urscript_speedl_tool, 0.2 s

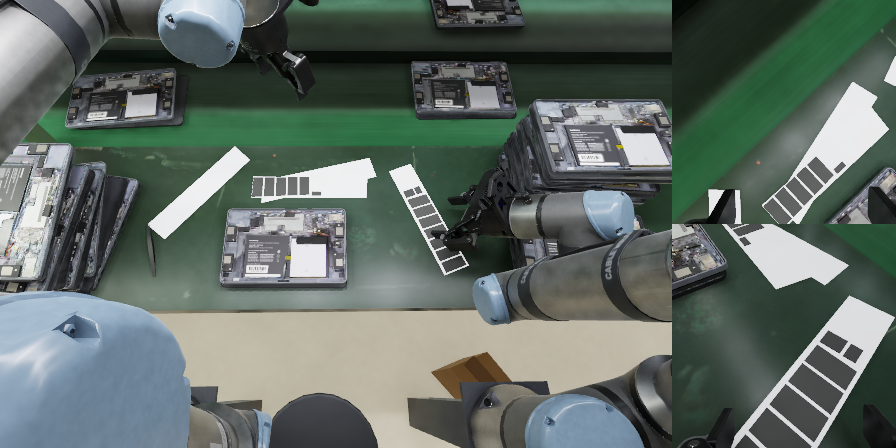R 233 717 340, -58 74 34, 50 0 87, 87. L -83 507 499, 14 98 14, 75 -2 -66, 88. Camera 761, 1 91 41, 100 -1 0

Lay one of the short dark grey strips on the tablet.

speedl(in_tool([0.000, 0.000, 0.000, 0.00, 0.00, 0.00]), a=5) # right
rq_move(1) # right
speedl(in_tool([0.137, 0.174, 0.201, -0.05, -0.20, 0.38]), a=5) # left
rq_move(0) # left
